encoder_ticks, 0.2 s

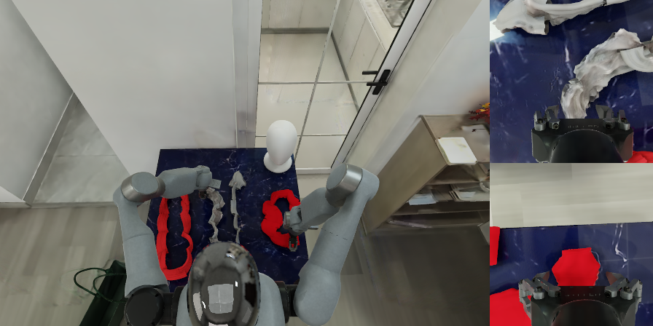R joints 49 65 -143 116 -109 17 5, 315 -275 15, -1 -1 -100, -100 7 1, 96. L joints 152 71 -70 -73 -43 28 30, 607 144 22, 29 4 -96, -93 23 -27, 67. Camera -85 -33 1344, 55 -3 -84, -5 -100 0
2609,2788,426,3362,813,2245,2101,96,3773,2861,1256,1217,1555,2366,2385,67

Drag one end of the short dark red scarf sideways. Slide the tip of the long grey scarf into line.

2606,2788,428,3363,814,2245,2093,55,3770,2862,1260,1218,1554,2364,2382,26
